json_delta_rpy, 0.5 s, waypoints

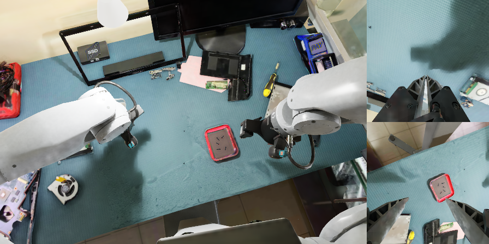R 243 -189 110, 0 21 -98, 31 93 20, 78. L 355 165 48, 18 -2 -98, -47 88 -11, 3. Camera 110 29 824, 29 -4 -96, -15 -99 0

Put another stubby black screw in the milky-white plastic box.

{"right": {"position": {"x": 0.1, "y": 0.0, "z": 0.0}, "rotation": {"roll": -0.1, "pitch": -0.1, "yaw": 0.0}}, "left": {"position": {"x": 39.9, "y": 28.5, "z": 0.0}, "rotation": {"roll": 2.5, "pitch": -5.5, "yaw": -8.8}, "grip": 0.00}}
